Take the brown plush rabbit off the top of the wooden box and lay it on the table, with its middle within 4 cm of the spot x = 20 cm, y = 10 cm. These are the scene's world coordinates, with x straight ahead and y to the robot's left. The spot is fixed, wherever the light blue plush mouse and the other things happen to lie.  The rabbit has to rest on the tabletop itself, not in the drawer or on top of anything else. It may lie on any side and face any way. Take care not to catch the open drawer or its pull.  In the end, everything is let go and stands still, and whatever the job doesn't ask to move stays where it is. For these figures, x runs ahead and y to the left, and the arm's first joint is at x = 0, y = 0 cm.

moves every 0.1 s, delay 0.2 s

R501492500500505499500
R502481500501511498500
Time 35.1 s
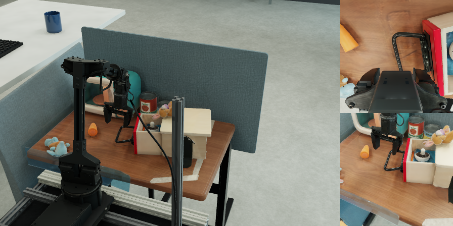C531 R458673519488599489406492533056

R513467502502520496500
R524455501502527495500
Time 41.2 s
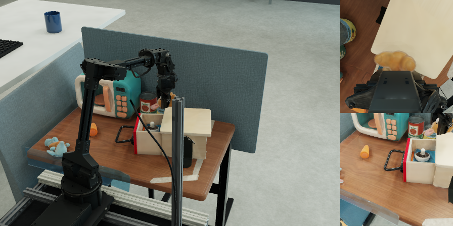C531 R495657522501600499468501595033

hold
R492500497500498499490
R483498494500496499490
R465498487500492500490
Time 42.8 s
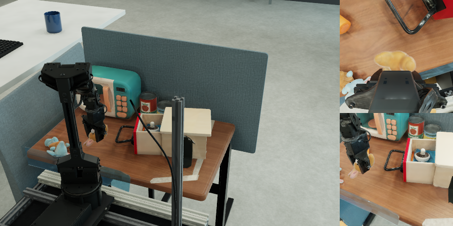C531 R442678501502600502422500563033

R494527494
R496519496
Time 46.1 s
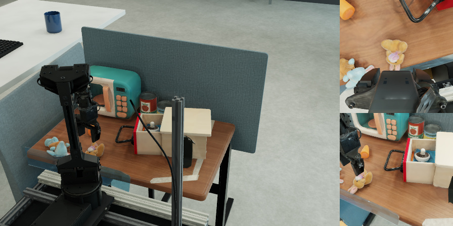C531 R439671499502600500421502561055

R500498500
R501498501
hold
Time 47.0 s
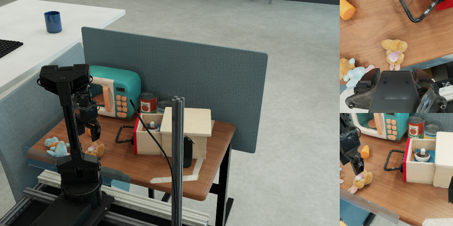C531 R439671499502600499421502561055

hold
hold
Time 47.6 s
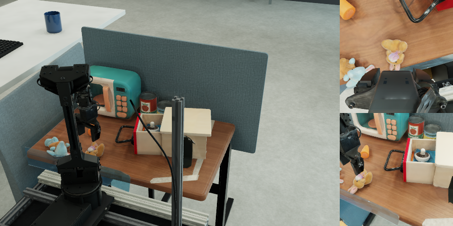C531 R439671499502600499421502561055

hold
hold
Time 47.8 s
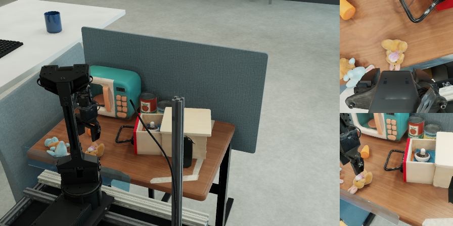C531 R439671499502600499421502561055

done
